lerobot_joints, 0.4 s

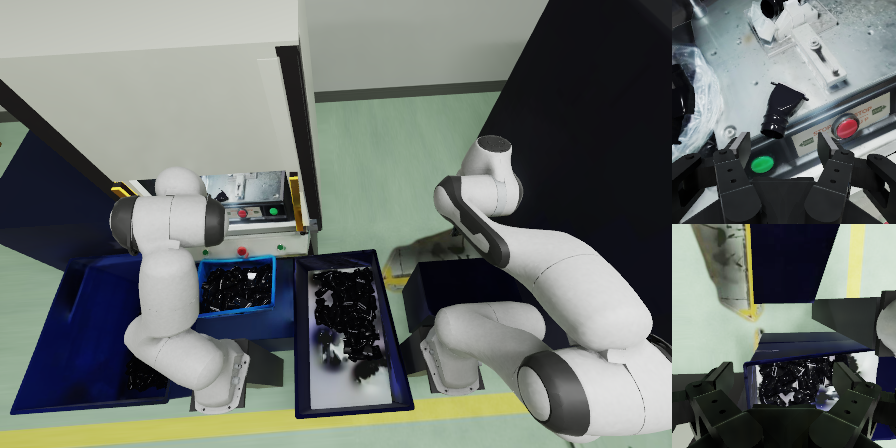R joints -1 -40 1 -155 0 113 46, 324 -387 295, -4 0 -100, -100 2 4, 85. L joints -31 33 40 -126 -117 150 89, 605 484 69, 62 -14 -77, -40 -91 -15, 59. Camera -121 -18 1128, 49 -1 -87, -7 -100 -2
{"right_j1.pos": -1.0, "right_j2.pos": -39.8, "right_j3.pos": 0.8, "right_j4.pos": -154.6, "right_j5.pos": 0.1, "right_j6.pos": 112.6, "right_j7.pos": 45.8, "right_grip.pos": 100, "left_j1.pos": -30.6, "left_j2.pos": 32.6, "left_j3.pos": 39.6, "left_j4.pos": -125.9, "left_j5.pos": -117.4, "left_j6.pos": 149.9, "left_j7.pos": 89.3, "left_grip.pos": 70}

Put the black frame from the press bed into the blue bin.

{"right_j1.pos": -1.0, "right_j2.pos": -39.8, "right_j3.pos": 0.8, "right_j4.pos": -154.6, "right_j5.pos": 0.1, "right_j6.pos": 112.6, "right_j7.pos": 45.8, "right_grip.pos": 100, "left_j1.pos": -28.4, "left_j2.pos": 34.2, "left_j3.pos": 38.9, "left_j4.pos": -123.3, "left_j5.pos": -115.8, "left_j6.pos": 147.5, "left_j7.pos": 91.2, "left_grip.pos": 69}
